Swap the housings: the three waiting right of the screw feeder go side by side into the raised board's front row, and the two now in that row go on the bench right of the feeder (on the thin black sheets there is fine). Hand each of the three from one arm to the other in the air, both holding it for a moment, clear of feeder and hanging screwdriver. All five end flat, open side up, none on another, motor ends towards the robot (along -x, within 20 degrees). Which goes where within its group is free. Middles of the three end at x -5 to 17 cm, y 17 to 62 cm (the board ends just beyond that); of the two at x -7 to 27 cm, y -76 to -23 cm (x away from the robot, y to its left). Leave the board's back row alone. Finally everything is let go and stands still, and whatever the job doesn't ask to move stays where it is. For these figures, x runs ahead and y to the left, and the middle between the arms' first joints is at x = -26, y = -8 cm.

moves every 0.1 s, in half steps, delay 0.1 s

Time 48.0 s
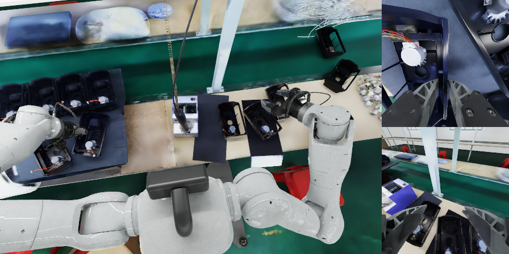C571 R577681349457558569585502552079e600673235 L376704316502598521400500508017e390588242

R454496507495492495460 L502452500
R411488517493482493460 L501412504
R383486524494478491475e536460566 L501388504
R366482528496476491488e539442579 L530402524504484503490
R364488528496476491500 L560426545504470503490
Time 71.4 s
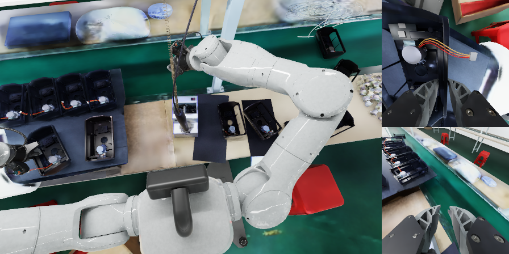C571 R473670379439568540547492588021e570600306 L337696289490598515418501442017e393585236

L533400527502498502490
L569428551e577442534
L608468564500500500490e584446558
L619496567498498502490
L631510569496498499490
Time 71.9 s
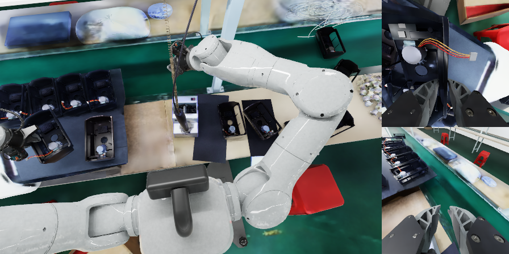C571 R473670379439568540547492588021e570600306 L355680301488598517421501439017e410574242

L629508571
L627508570498500502490
L627508570498498502490
L627508570496500501490
L626510572496500499490
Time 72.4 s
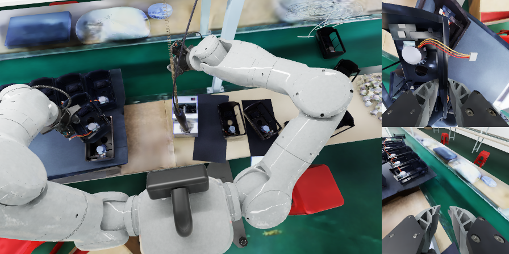C571 R473670379439568540547492588021e570600306 L387681321488598516424501435017e432570257

L624510572498496500490
L622508575500494502490
L621506577500494502490
L621508579500492500490e548522534
L618508583502486498490e524522533
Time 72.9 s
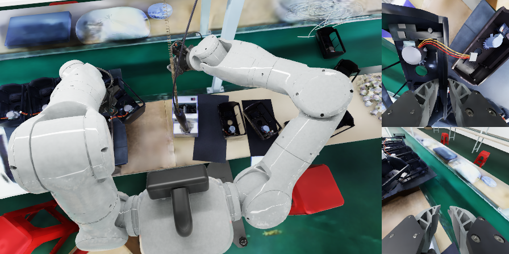C571 R473670379439568540547492588021e570600306 L418683339487598514430501429017e452575270

L624508586505482495490
L617510587505478497490
L611512587507474497490e498534551
L584510570507478497490e473526544
L569508551506482491490
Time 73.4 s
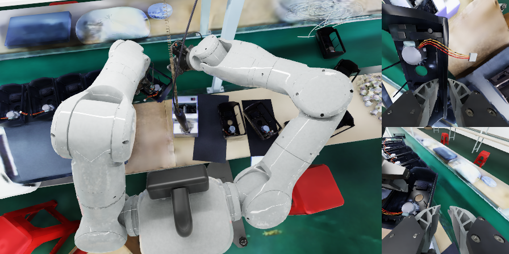C571 R473670379439568540547492588021e570600306 L444685360486598516448507415017e456581279

L535504527503490495490
L512500511
hold
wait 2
R482516511502500502500
R465530522
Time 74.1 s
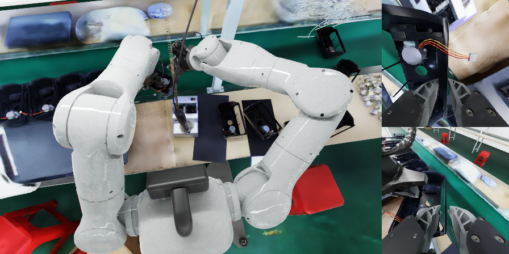C571 R472670380438567540548491588021e568602307 L449686363488598517452509413017e455583282

R451546529
R442550533
R452544527
R464534519
R479516512502502502478
